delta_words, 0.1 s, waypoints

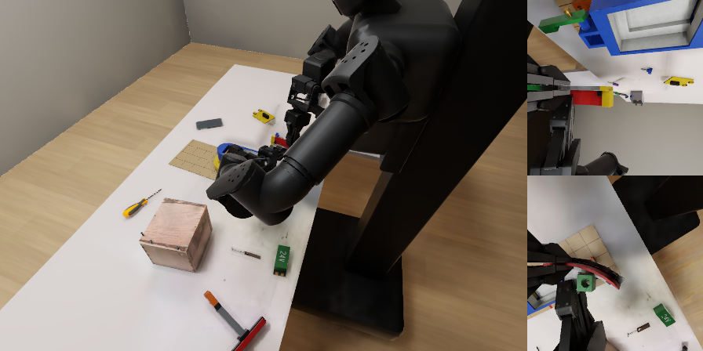R 106 651 782, -17 95 -25, -75 -29 -60, 4. L 70 666 748, 57 31 76, 14 -95 29, 7. Camera 851, 0 73 68, 100 0 0

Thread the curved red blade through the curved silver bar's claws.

R right 2 up 1 near 3 cw 2 close 4 L left 1 up 1 away 1 tipleft 1 close 7
